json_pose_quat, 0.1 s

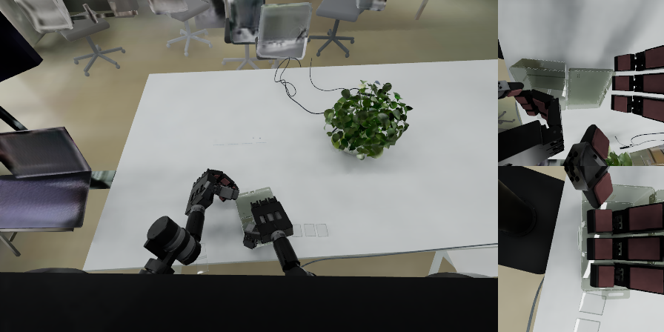R 409 -11 50, 14 81 -57, 66 -51 -56, 8, tips -18 94 159, -33 95 126, -37 117 105, -35 139 83. L 539 77 139, 61 -78 12, -45 -22 86, 59, tips -23 -98 157, -24 -155 168, -28 -181 147, -27 -199 118. Base. Camera 110 -2 933, 57 3 -82, 2 -100 -2
{"right": {"position": [0.409, -0.011, 0.050], "rotation": [0.409, -0.839, -0.283, -0.222], "gripper": 0.008, "thumb": [-0.018, 0.094, 0.159], "index": [-0.033, 0.095, 0.126], "middle": [-0.037, 0.117, 0.105], "ring": [-0.035, 0.139, 0.083]}, "left": {"position": [0.539, 0.077, 0.139], "rotation": [0.624, 0.661, 0.048, 0.415], "gripper": 0.059, "thumb": [-0.023, -0.098, 0.157], "index": [-0.024, -0.155, 0.168], "middle": [-0.028, -0.181, 0.147], "ring": [-0.027, -0.199, 0.118]}, "base": [0.000, 0.000, 0.000]}

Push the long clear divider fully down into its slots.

{"right": {"position": [0.408, -0.008, 0.051], "rotation": [0.414, -0.837, -0.282, -0.220], "gripper": 0.007, "middle": [-0.036, 0.116, 0.104], "ring": [-0.035, 0.138, 0.082]}, "left": {"thumb": [-0.023, -0.099, 0.156], "index": [-0.025, -0.154, 0.168], "ring": [-0.027, -0.199, 0.119]}}
